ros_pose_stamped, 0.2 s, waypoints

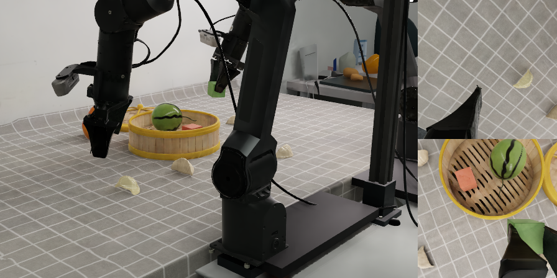R 437 -118 134, 21 36 -91, 91 -40 5, 27. L 290 334 124, 19 2 -98, 62 -78 10, 99. Camera -479 900 401, 65 -70 -28, -73 -68 0
right_pose: {position: {x: 0.4370, y: -0.1184, z: 0.1343}, orientation: {x: -0.816, y: -0.538, z: -0.192, w: 0.093}}
right_gripper: {position: 0.0270}
left_pose: {position: {x: 0.2896, y: 0.3336, z: 0.1238}, orientation: {x: 0.937, y: 0.335, z: 0.096, w: 0.021}}
left_gripper: {position: 0.0991}

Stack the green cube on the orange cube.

right_pose: {position: {x: 0.4270, y: -0.0833, z: 0.1349}, orientation: {x: -0.805, y: -0.552, z: -0.194, w: 0.094}}
right_gripper: {position: 0.0000}
left_pose: {position: {x: 0.2895, y: 0.3337, z: 0.1242}, orientation: {x: 0.937, y: 0.335, z: 0.096, w: 0.021}}
left_gripper: {position: 0.0996}
